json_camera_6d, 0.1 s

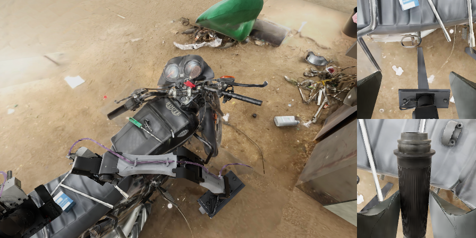R -318 232 816, -52 19 83, 47 -75 47, 35. L -409 299 586, -29 12 95, 78 -54 31, 87. Camera 960, 0 -51 -86
{"right": {"position": [-0.318, 0.232, 0.816], "rotation": [-0.711, -0.635, -0.300, 0.468, -0.747, 0.471], "gripper": 0.035}, "left": {"position": [-0.409, 0.299, 0.586], "rotation": [-0.550, -0.833, -0.063, 0.783, -0.541, 0.307], "gripper": 0.087}}

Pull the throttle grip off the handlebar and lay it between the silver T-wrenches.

{"right": {"position": [-0.347, 0.259, 0.837], "rotation": [-0.700, -0.655, -0.284, 0.483, -0.728, 0.487], "gripper": 0.024}, "left": {"position": [-0.409, 0.299, 0.586], "rotation": [-0.550, -0.833, -0.063, 0.783, -0.540, 0.307], "gripper": 0.087}}
